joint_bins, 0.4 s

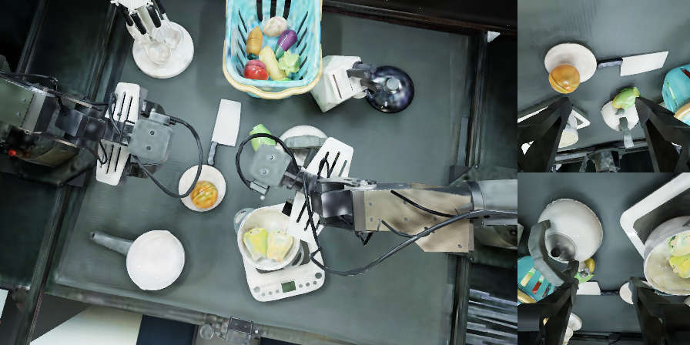R joints 10 3 14 -18 60 32, -24 -54 152, 22 27 -94, -96 25 -15, 55. L joints -8 -29 47 13 48 -11, 0 196 153, 11 -42 -90, 99 -4 14, 64. Camera -114 1 719, 17 3 -99, 18 -98 0

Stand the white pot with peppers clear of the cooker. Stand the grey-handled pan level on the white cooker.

122 168 82 172 167 99 127 63 146 108 117 171 77 255
